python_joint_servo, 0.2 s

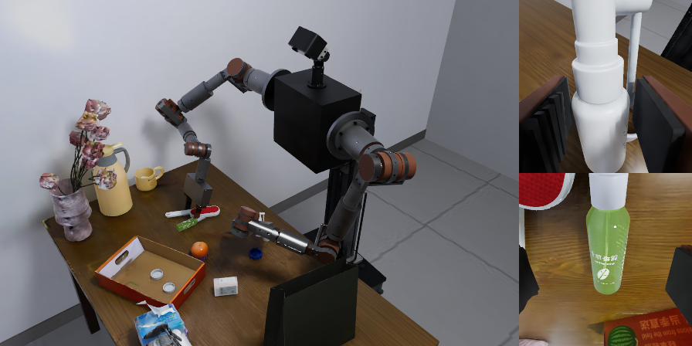R joints -45 58 22 -109 35 90 -105, 506 -240 71, 33 3 -94, -8 100 0, 70. L joints -101 -102 126 -91 -55 98 72, 322 2 89, -62 -55 -56, -70 72 6, 32. Torso joints 552. Base. Head 0 50. Camera 1064 1203 1307, -44 -70 -56, -85 53 0
right.servo_j([-0.787, 1.018, 0.383, -1.906, 0.604, 1.571, -1.839])
right.gripper.move(0.070)
left.servo_j([-1.762, -1.781, 2.198, -1.580, -0.958, 1.704, 1.264])
left.gripper.move(0.032)
torso.move(0.552)
base.move(0.000, 0.000, 0.000)
head.move(0.000, 0.872)

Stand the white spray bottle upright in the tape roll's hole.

left.servo_j([-1.594, -1.747, 2.068, -1.613, -1.138, 1.581, 1.430])
left.gripper.move(0.026)
head.move(0.000, 0.870)
